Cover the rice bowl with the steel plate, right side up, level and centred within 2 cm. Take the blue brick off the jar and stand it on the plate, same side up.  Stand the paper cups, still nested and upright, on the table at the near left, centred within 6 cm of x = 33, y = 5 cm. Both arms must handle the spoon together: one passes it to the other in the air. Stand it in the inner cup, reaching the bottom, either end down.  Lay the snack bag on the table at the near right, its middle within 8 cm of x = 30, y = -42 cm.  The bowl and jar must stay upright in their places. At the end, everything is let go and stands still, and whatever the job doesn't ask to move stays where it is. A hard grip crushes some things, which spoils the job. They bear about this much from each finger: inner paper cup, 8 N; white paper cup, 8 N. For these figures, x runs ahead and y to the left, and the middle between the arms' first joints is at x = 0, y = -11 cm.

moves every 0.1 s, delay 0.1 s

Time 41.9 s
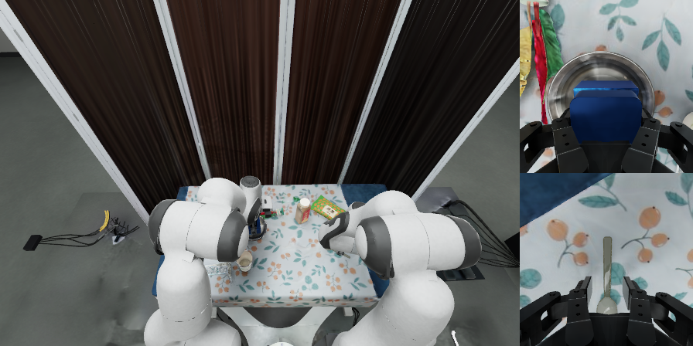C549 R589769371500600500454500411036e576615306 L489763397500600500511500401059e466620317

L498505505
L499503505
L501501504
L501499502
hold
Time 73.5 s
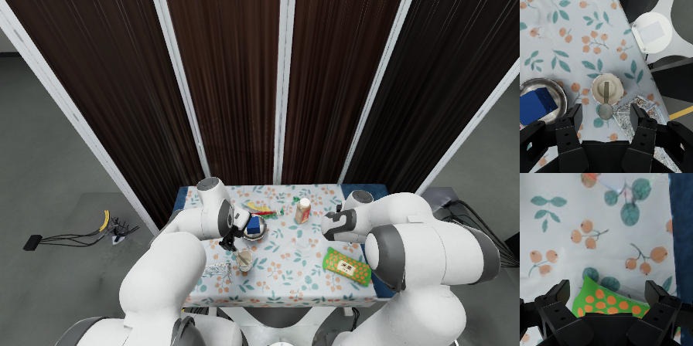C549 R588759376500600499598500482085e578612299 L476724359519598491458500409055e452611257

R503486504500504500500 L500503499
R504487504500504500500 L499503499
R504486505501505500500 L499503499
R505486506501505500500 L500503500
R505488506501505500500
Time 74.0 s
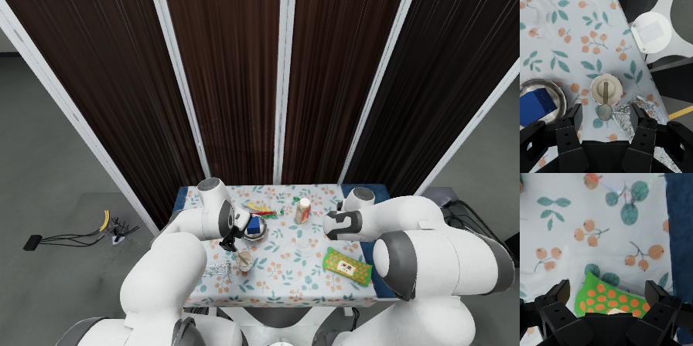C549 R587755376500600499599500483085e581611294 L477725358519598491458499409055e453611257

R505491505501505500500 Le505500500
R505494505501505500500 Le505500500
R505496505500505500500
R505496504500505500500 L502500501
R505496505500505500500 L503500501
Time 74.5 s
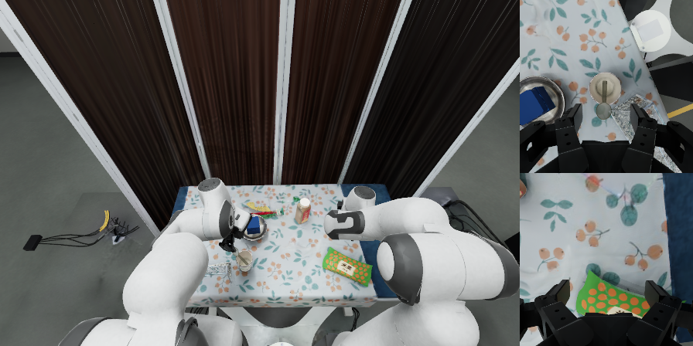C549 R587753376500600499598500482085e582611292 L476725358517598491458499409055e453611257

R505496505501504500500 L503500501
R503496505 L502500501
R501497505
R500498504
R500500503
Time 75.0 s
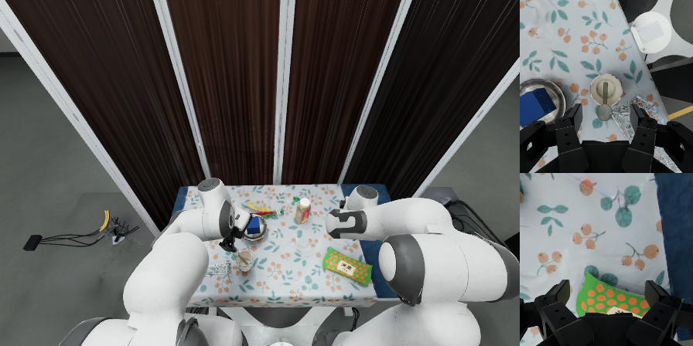C549 R589752377499600500598501478085e582611292 L477725358519598491458500409055e454611257

hold
hold
R501502500
R501502500
R501502500
R501502500
R501502500
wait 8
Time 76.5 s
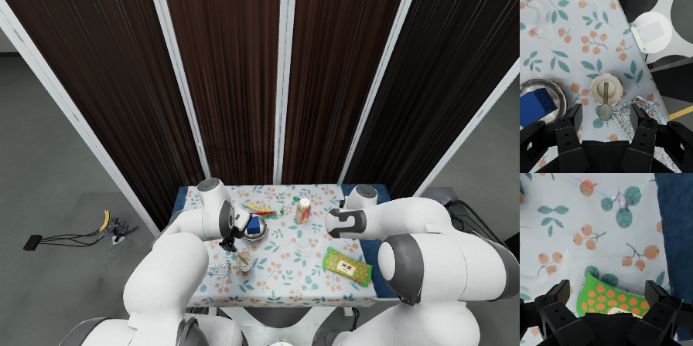C549 R589753377499600500598500478085e582611292 L477725358519598491458500409055e454611257

hold
hold
hold
hold
hold
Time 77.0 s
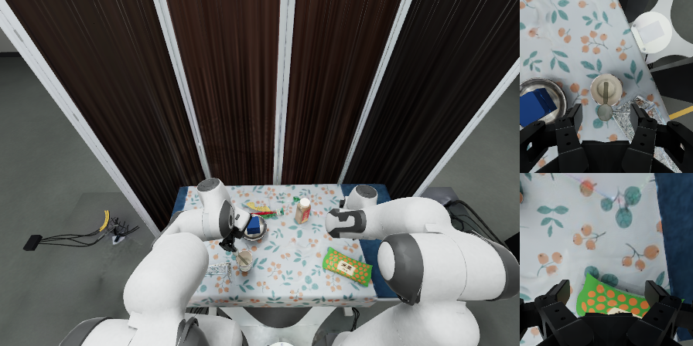C549 R589753377500600500598500478085e582611292 L477725358519598491458500409055e454611257

hold
hold
hold
hold
hold
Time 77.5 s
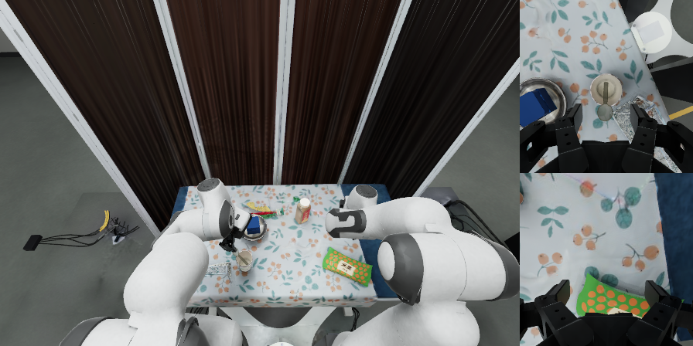C549 R589752377500600500598500478085e582611292 L477725358519598491458500409055e454611257

hold
hold
hold
hold
hold
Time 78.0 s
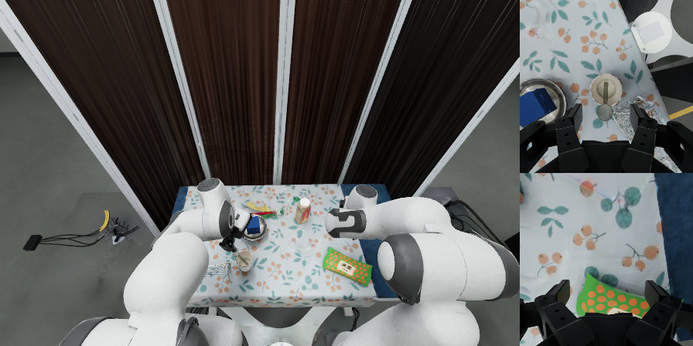C549 R589753377500600500598500478085e582611292 L477725358519598491458500409055e454611257

done
